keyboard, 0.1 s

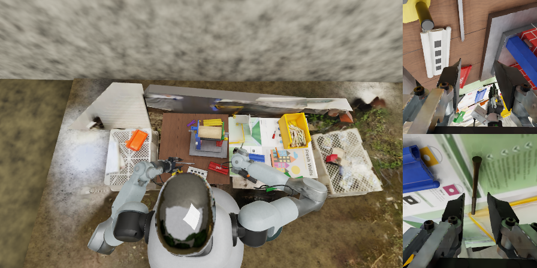R 256 1318 345, 19 88 44, -92 0 39, 24. L -120 1225 239, 56 78 28, 8 -39 92, 34. Camera 1337, 0 94 33, 100 0 0

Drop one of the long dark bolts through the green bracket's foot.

R> d1 f2 w1 x1
